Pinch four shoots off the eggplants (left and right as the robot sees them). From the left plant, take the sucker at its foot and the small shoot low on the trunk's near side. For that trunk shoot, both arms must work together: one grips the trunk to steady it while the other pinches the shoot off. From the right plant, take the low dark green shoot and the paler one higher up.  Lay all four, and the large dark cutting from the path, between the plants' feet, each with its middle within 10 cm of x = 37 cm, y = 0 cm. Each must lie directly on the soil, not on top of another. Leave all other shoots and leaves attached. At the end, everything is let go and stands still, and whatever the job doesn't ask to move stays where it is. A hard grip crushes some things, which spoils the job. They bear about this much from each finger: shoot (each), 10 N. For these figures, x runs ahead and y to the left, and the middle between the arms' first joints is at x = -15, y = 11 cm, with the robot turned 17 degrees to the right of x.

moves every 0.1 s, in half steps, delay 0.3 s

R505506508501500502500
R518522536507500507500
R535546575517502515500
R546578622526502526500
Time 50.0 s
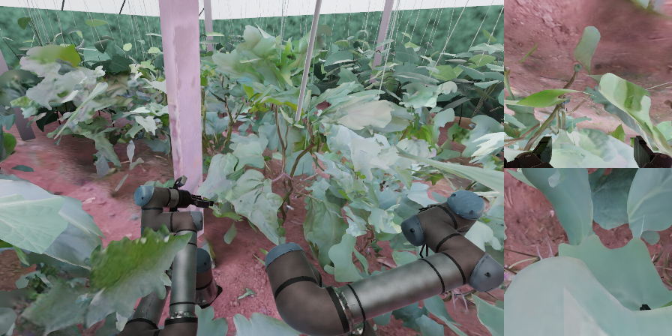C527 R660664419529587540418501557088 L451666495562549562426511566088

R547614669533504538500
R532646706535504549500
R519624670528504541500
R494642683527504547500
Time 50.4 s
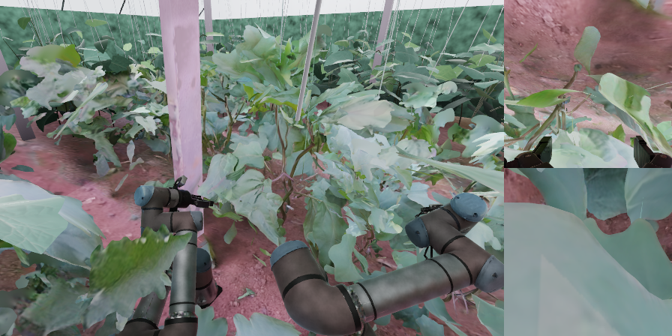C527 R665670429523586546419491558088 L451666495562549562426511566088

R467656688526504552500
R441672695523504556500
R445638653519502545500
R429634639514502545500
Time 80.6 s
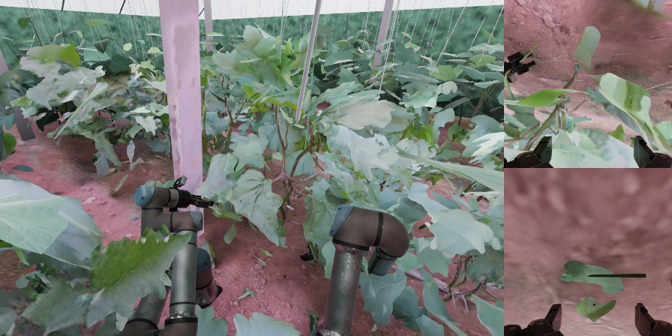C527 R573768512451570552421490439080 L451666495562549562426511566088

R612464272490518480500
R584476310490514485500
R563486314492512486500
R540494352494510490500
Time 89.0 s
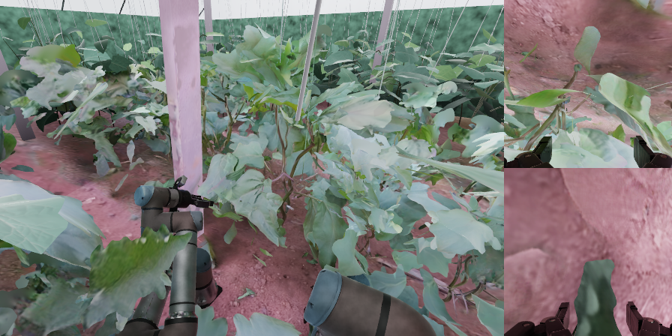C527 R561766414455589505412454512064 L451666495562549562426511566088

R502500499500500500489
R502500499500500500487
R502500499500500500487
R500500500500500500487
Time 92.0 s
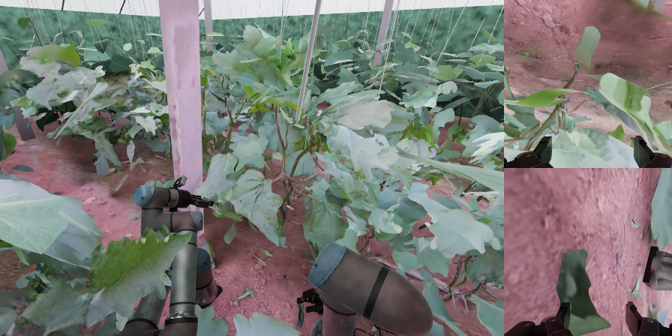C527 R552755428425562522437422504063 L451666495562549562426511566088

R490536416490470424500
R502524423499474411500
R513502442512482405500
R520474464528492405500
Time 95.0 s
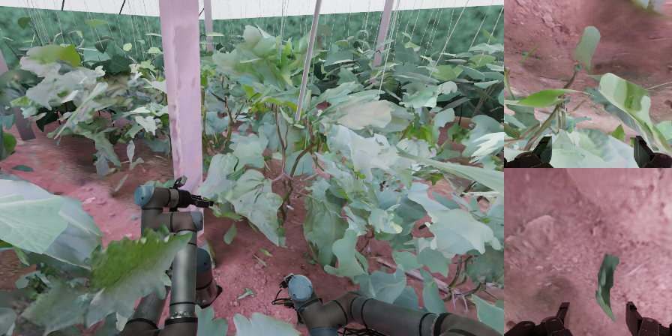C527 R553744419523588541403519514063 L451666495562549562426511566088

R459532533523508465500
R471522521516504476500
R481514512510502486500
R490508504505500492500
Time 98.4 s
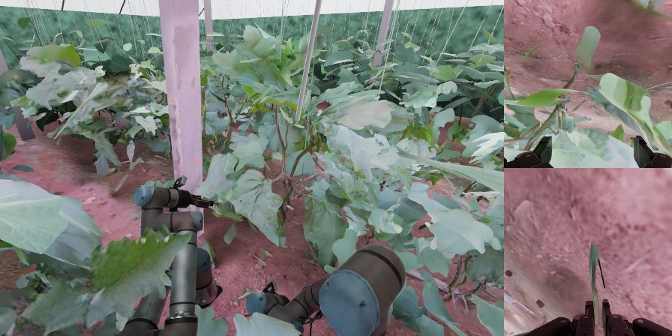C527 R547755427556569546417547530011 L451666495562549562426511566088

hold
R500500500500500500506
R502502499500500500506
R503504498500500500506
R503504498500500500506
R503504498
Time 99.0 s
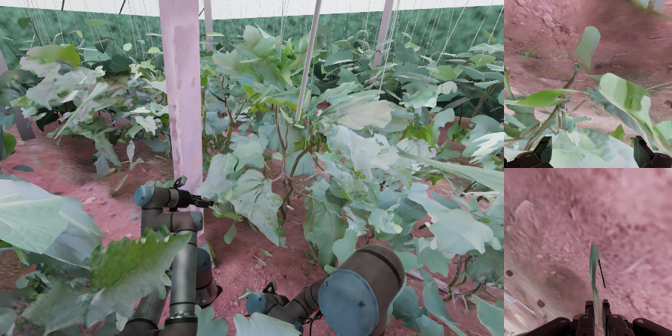C527 R547755427556569546417547531011 L451666495562549562426511566088

R503506498
R504506500
R504506500
R504506500500500500493
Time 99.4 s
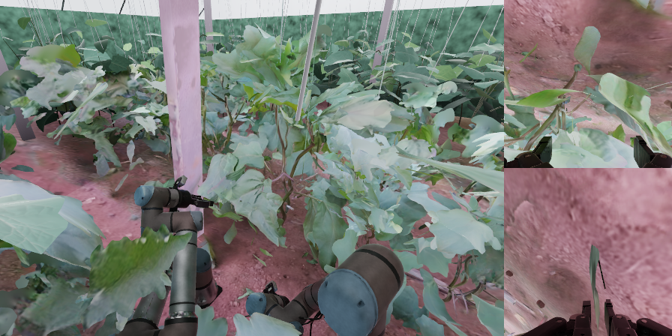C527 R547756427556569546417547531017 L451666495562549562426511566088

R506506499500500500493
R506506499500500500493
R504506500
R504506500
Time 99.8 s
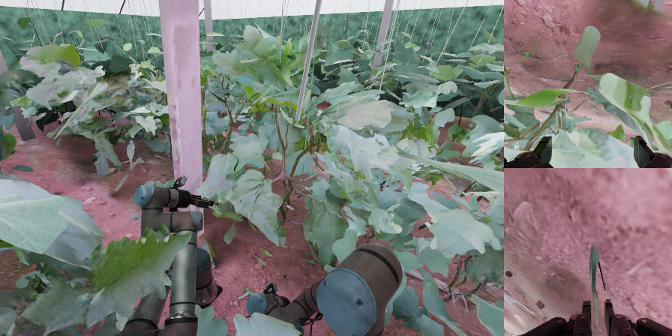C527 R548756427556569546417547531017 L451666495562549562426511566088

R504508500
R503506498
R503506498
R503506498
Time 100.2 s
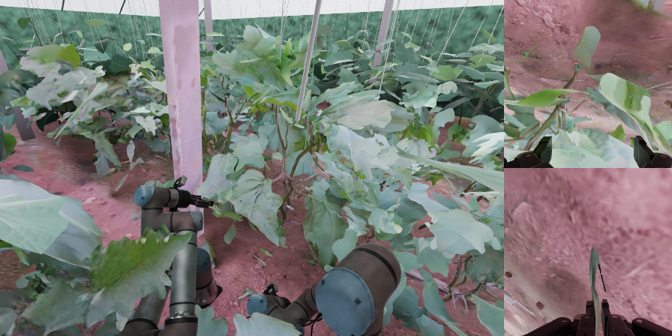C527 R548757427556569546417547531010 L451666495562549562426511566088

R504506500
R504506500
R504504500
R504504500
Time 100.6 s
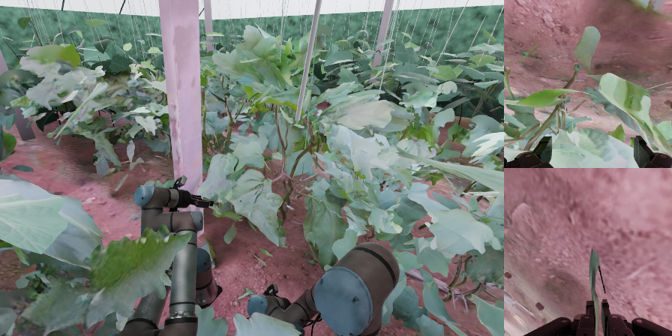C527 R548758427556569546417547531010 L451666495562549562426511566088

hold
hold
hold
hold
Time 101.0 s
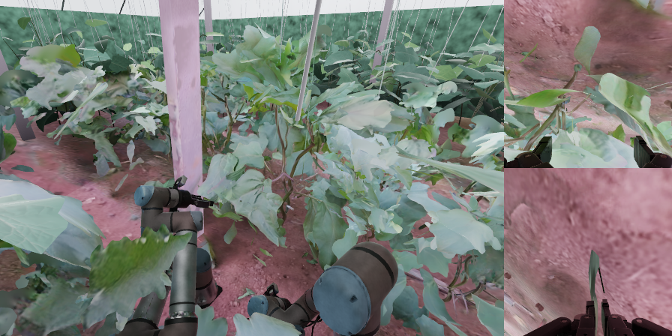C527 R549758427556569546417547531010 L451666495562549562426511566088

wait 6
R499502498
hold
hold
hold
R500502500
hold
hold
R502502499
hold
hold
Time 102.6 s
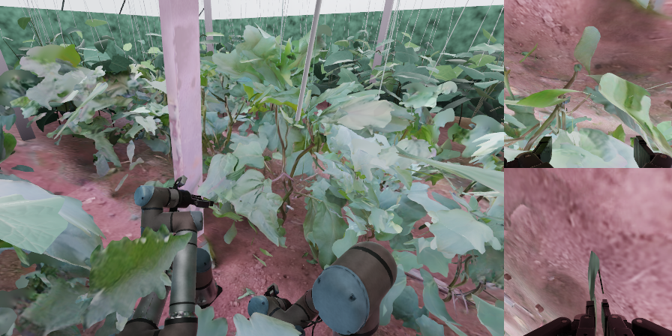C527 R549759426556569546417547531010 L451666495562549562426511566088

R500500500
hold
hold
hold
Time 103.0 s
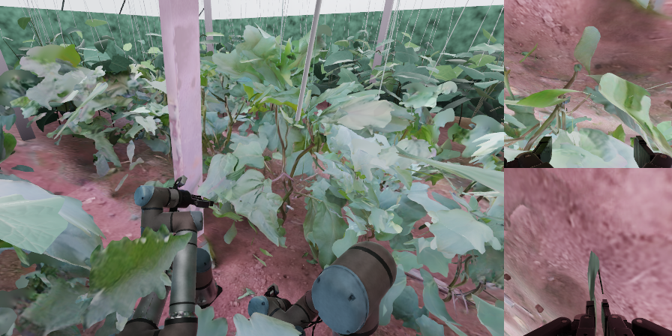C527 R549759426556569546417547531010 L451666495562549562426511566088

hold
hold
R500500500
hold
hold
R500502500
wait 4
R502502499
hold
hold
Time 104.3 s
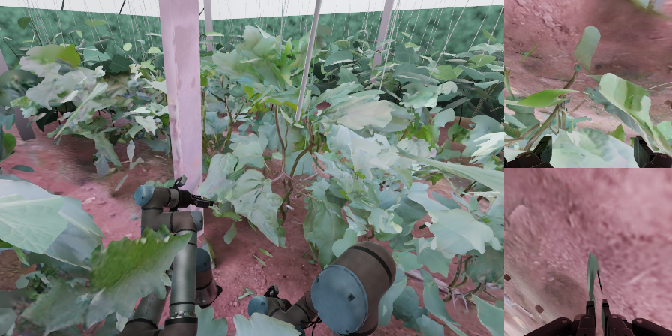C527 R549759426556569546417547531010 L451666495562549562426511566088

hold
R500502500
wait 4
R498498501
R498496501
R496494500
R496494500
R494492501
R494492501
R495494503
R495494503
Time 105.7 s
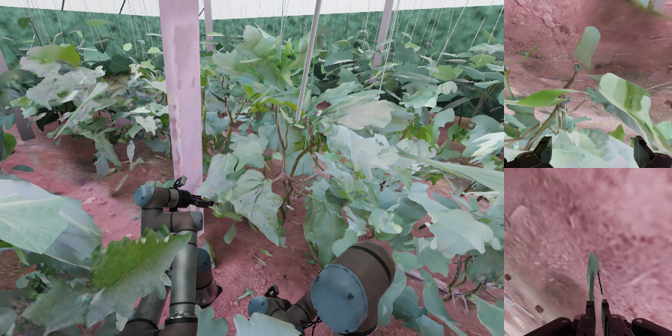C527 R549759426556569546417547530010 L451666495562549562426511566088

R497496502
R497496502
R497498502
hold
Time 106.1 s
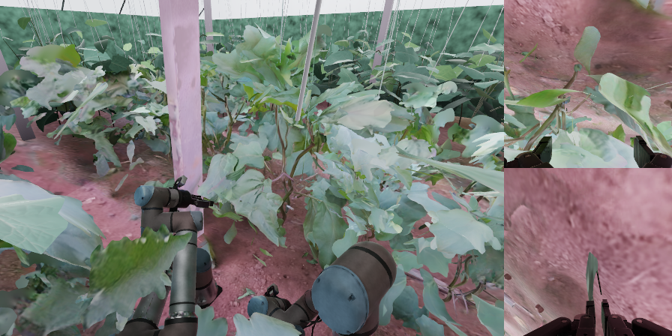C527 R549759426556569546417547531010 L451666495562549562426511566088

hold
hold
hold
hold
R500496500
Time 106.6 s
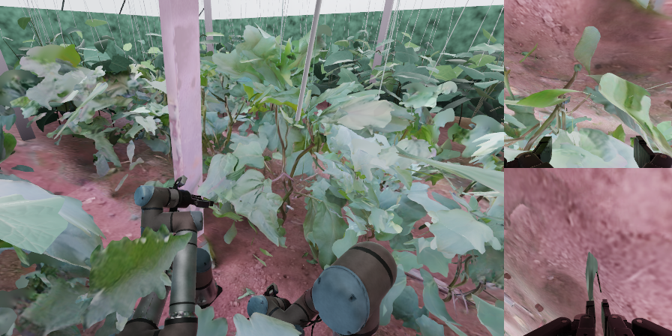C527 R548758427556569546417547531010 L451666495562549562426511566088

R498492501
R496486500
R496480500
R494478501
R494478501
R496484500
R498490501
R500494500
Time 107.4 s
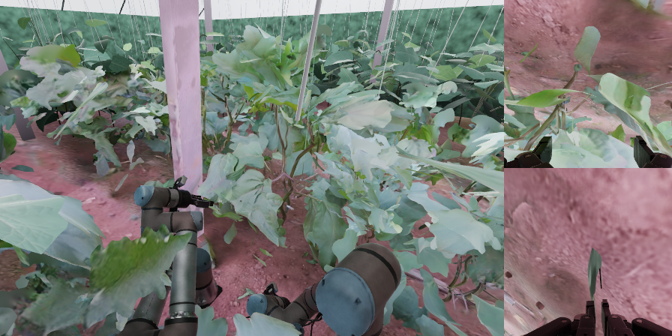C527 R548756427556569546417547531010 L451666495562549562426511566088

hold
hold
hold
hold
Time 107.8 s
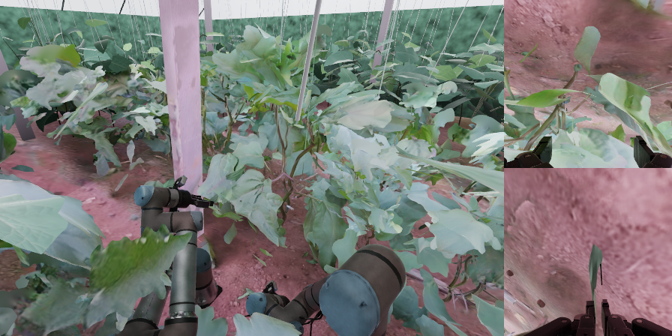C527 R547755427556569546417547531010 L451666495562549562426511566088

R503502498498500504540
R507504496496500509540
R513510490492498521540
R517512485490496532540
R516512480490490544540
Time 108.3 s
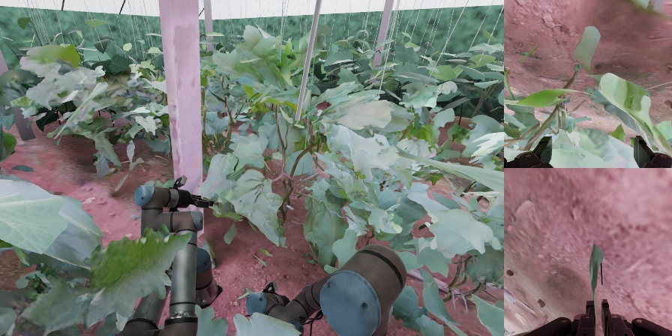C527 R547755427556569546417547530010 L451666495562549562426511566088

R514510477490486551539
R508504479493480556530
R502498480496476557530
R500504486491474553517
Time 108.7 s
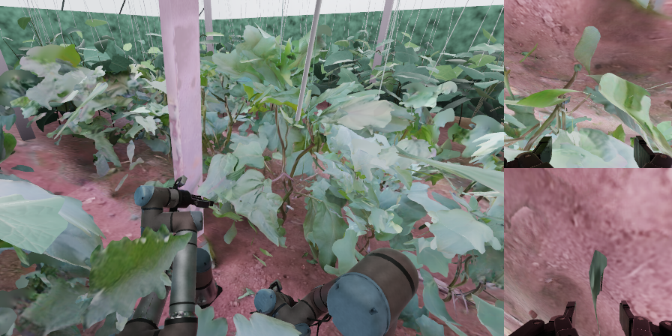C527 R549756425544579544410535527050 L451666495562549562426511566088

R501510490485472547500
R502518496481476538500
R503522498479478530500
R504524502480484524500
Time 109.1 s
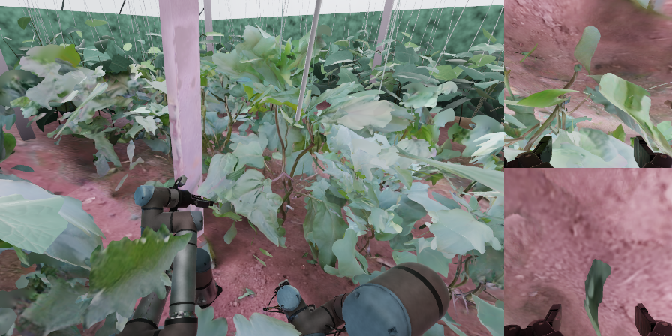C527 R550757423520588543402514517080 L451666495562549562426511566088

R506524501479486520500
R504520502482490516500
R504518502483490518500
R502516503484490520500
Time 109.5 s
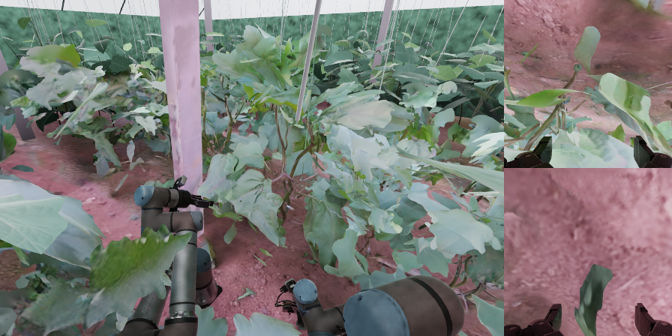C527 R550759423506593536400503507080 L451666495562549562426511566088

R503514505482490521500
R503514505485490521500
R502512503486492518500
R501510506488492519500
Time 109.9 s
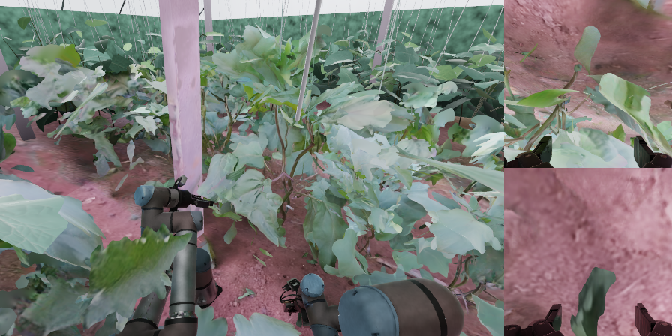C527 R551761423498595530400497504080 L451666495562549562426511566088

R501508506489494521500
R501506506492494521500
R501506506492494521500
R501506506492494521500
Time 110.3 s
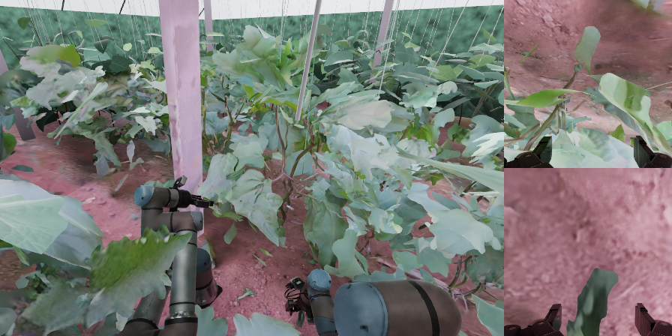C527 R551763423489596524401489500080 L451666495562549562426511566088

R500506504493496519500
R500506504494496520500
R500506504496498519500
R501506506496498519500
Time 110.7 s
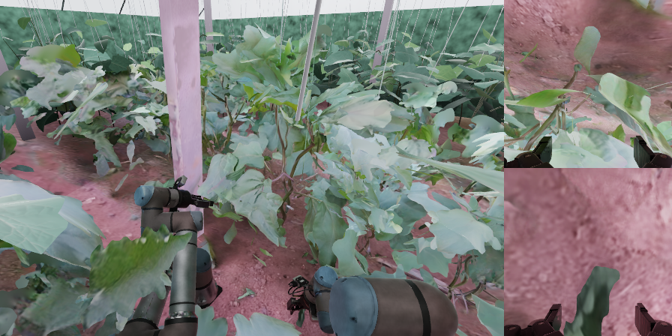C527 R551763424479596520402479498080 L451666495562549562426511566088

R502506503495498522500
R502506503495498522500
R502504503497500521500
R501504506497500521500
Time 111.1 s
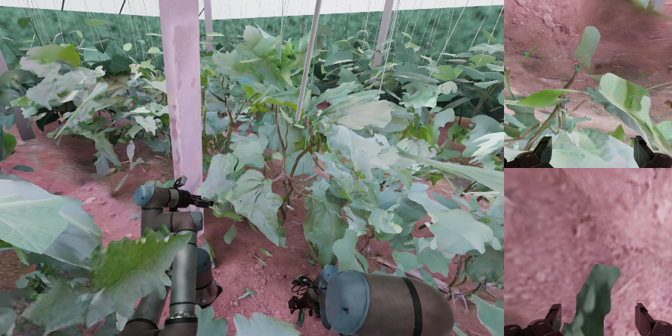C527 R551764425472594518404472497080 L451666495562549562426511566088

R500502504498500515500
R499502503497500511500
R501502502499500506500
hold
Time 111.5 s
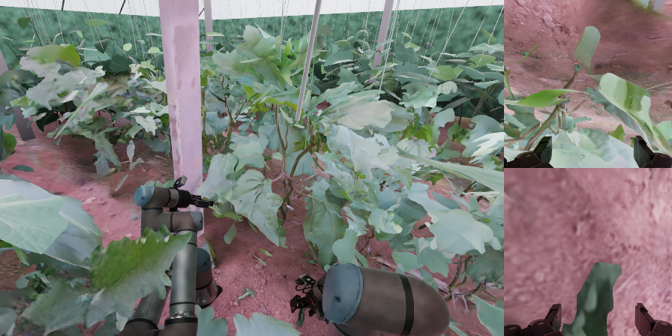C527 R551764426464592517407464497080 L451666495562549562426511566088

hold
hold
hold
hold
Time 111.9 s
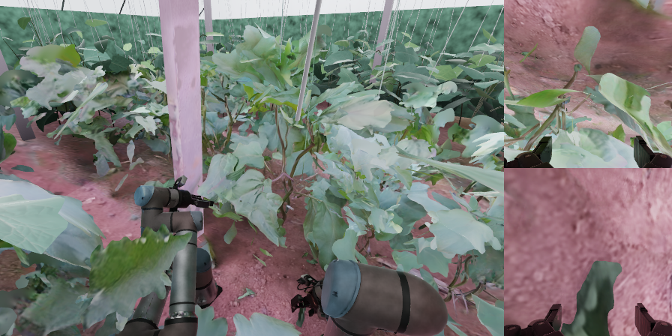C527 R551764426461591516408461497080 L451666495562549562426511566088

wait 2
R499502498
R497504499
R497506499
R496506500
R496506500
R496506500
R496506500
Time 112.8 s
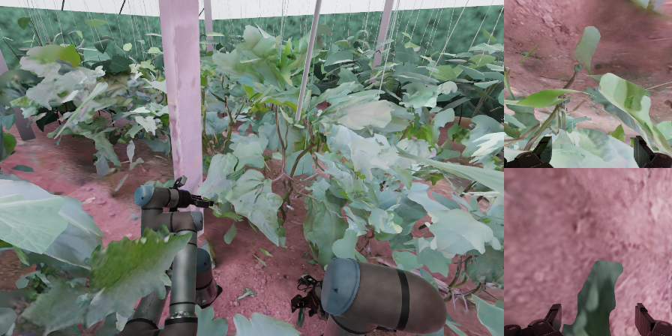C527 R551765426461591516408461497080 L451666495562549562426511566088

R496508500
R497508499
R497508499
R497508499
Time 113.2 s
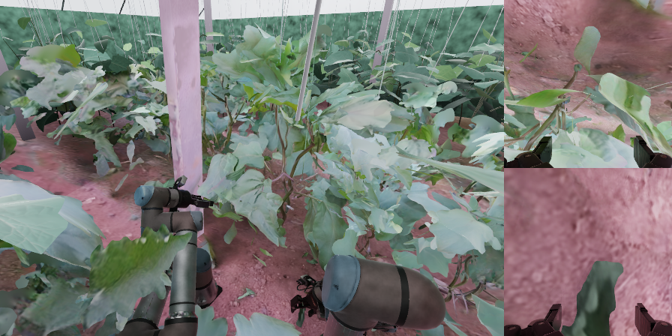C527 R551765427461591516408461497080 L451666495562549562426511566088

R497506499
R496506500
R493504500
R493502500
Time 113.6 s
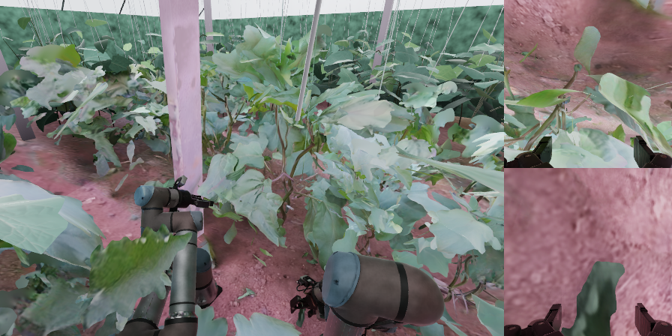C527 R551766427461591516408461497080 L451666495562549562426511566088

R493502500
R493500500
R493500500
R493500500
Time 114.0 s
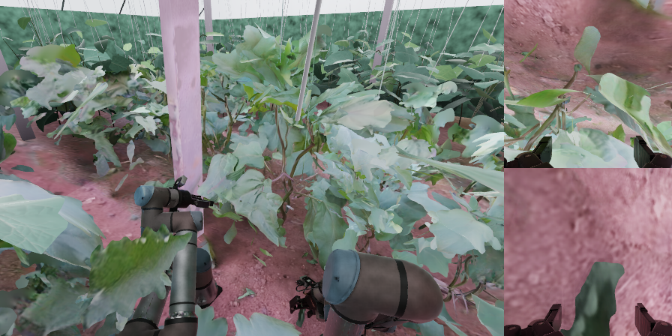C527 R550767427461591516408461498080 L451666495562549562426511566088

R493498500
R491498501
R491498501
R491498501
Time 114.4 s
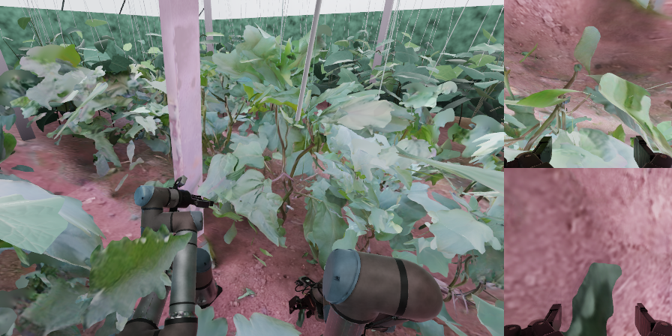C527 R549767426461591516408461498080 L451666495562549562426511566088

R491498501
R493498500
R493498500
R493498500
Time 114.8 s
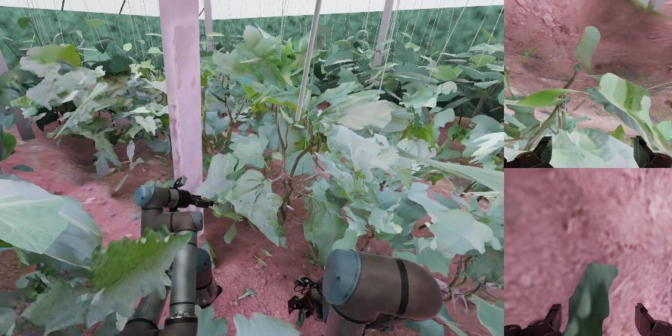C527 R548767426461591516408461498080 L451666495562549562426511566088

R493498500
R491498501
R494498501
R492498503
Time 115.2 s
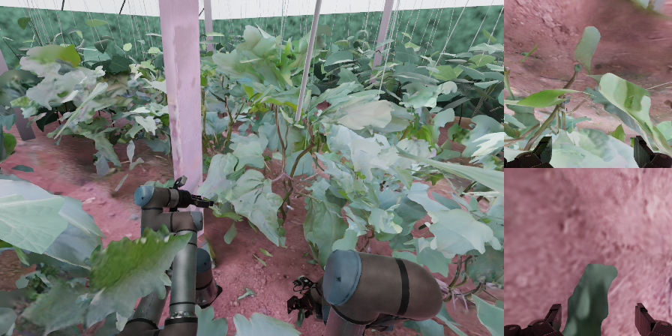C527 R547767426461591516408461498080 L451666495562549562426511566088

R494498501
R491498501
R491498501
R491498501
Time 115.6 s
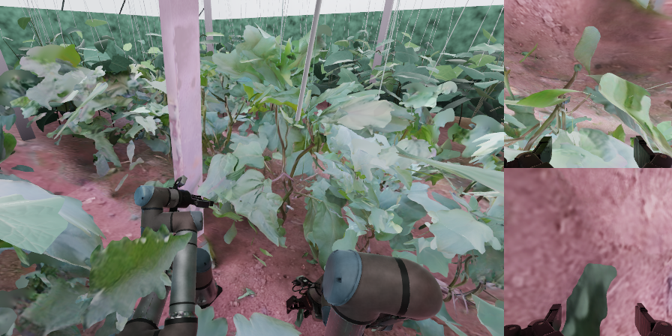C527 R546767426461591516408461498080 L451666495562549562426511566088

R493498500
R493498500
R493498500
R493498500
